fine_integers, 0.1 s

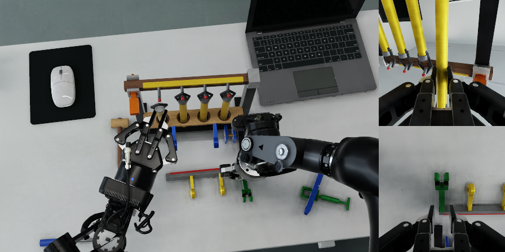R 365 -103 65, 4 1 -100, 0 100 1, 25. L 461 81 254, 90 -42 8, 41 91 9, 16. Camera 93 54 1212, 33 -3 -94, -9 -100 0
36482,-10323,6478,3,31004,100,2490,46076,8055,25437,3911,14399,-2750,1610

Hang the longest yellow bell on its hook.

36352,-10337,6339,-90,31030,12,2468,46051,8020,25418,3911,14399,-2750,0
